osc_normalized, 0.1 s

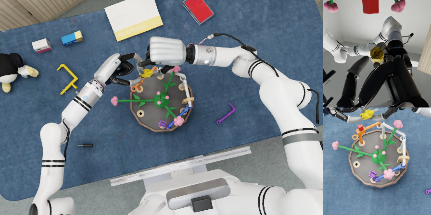R 412 43 279, -48 67 -57, 29 73 62, 23, tips -21 101 115, -37 122 138, -30 83 79, -44 83 63, -60 81 54. L 418 59 275, -37 -92 13, 93 -38 2, 33, tips 18 96 123, 42 125 141, 32 81 77, 43 81 61, 56 86 48. Camera 225 42 1008, 10 -2 -99, -24 -97 0

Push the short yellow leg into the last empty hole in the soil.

[0.000, 0.000, 0.000, 0.000, 0.000, 0.000, 1.00, 0.000, 0.000, 0.000, 0.000, 0.000, 0.000, 0.000, 0.000, 0.000, 0.000, 0.000, 0.000, 0.000, 0.000, 0.000, -0.002, -0.005, -0.003, 0.000, 0.000, 0.000, 0.20, 0.000, 0.000, 0.000, 0.000, 0.000, 0.000, 0.000, 0.000, 0.000, 0.000, 0.000, 0.000, 0.000, 0.000, 0.000]
